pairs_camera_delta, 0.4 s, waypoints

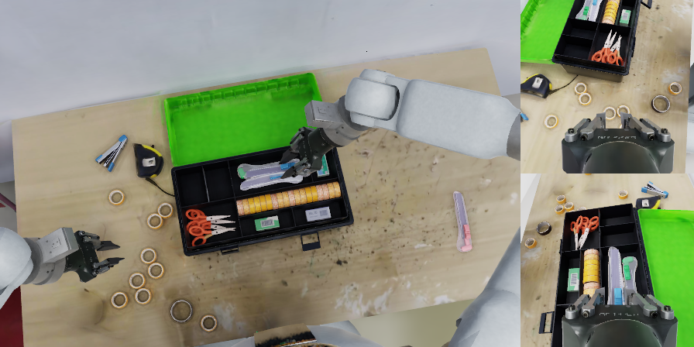R 48 -8 1237, -51 41 76, -13 -91 40, 28. L -281 158 1163, 42 7 91, 39 89 -24, 23. Camera 1340, 0 -27 -96

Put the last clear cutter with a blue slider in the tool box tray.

R: position x=-11 y=+7 z=+32 rotation rx=-0.3 ry=-0.9 rz=-2.2 grip=-17 | L: position x=+0 y=+0 z=+0 rotation rx=+0.0 ry=+0.1 rz=-0.1 grip=-1
